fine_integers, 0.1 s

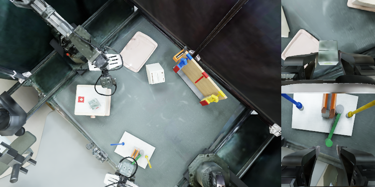R -261 -155 83, 30 2 -96, 39 -91 10, 34. L 59 261 130, 19 2 -98, -79 60 -14, 37. Camera -29 -15 885, 11 10 -99, 69 -72 0
-26146,-15542,8305,30010,6382,4605,3362,5876,26106,12967,-13264,26501,-1041,3732

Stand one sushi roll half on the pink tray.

-26145,-15541,8304,30020,6352,4608,3374,9676,25591,11536,-11733,25524,186,3181
